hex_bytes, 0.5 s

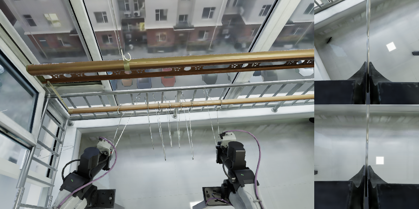R 304 906 310, -6 64 77, 100 0 7, 3. L -229 895 282, 29 62 73, 93 0 -36, 2. Camera 961, 0 84 55, 100 0 0

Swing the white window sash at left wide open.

7B78007FA8067C18078C07C48038008027D78028DB
